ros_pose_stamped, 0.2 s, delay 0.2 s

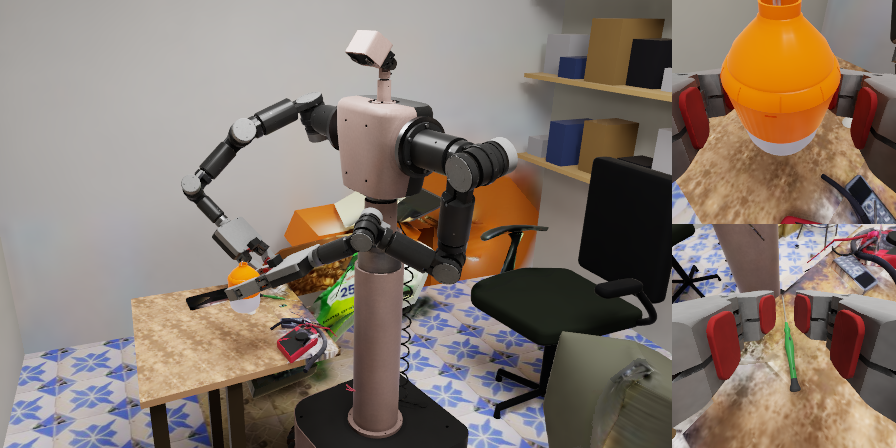R 244 -211 64, -42 65 -64, 85 53 -2, 24. L 457 -41 172, 51 -72 -48, -83 -56 -3, 73. Base. Camera 1029 1383 912, -50 -80 -34, -85 53 0
right_pose: {position: {x: 0.2444, y: -0.2110, z: 0.0636}, orientation: {x: -0.442, y: -0.789, z: -0.201, w: 0.376}}
right_gripper: {position: 0.0244}
left_pose: {position: {x: 0.4569, y: -0.0406, z: 0.1719}, orientation: {x: 0.755, y: -0.409, z: 0.459, w: 0.228}}
left_gripper: {position: 0.0730}
base: {forward: 0.0000, left: 0.0000, turn_left: 0.000}

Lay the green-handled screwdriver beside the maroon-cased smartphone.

right_pose: {position: {x: 0.2545, y: -0.2233, z: 0.0508}, orientation: {x: -0.474, y: -0.758, z: -0.231, w: 0.385}}
right_gripper: {position: 0.0429}
left_pose: {position: {x: 0.4569, y: -0.0406, z: 0.1718}, orientation: {x: 0.755, y: -0.409, z: 0.458, w: 0.228}}
left_gripper: {position: 0.0716}
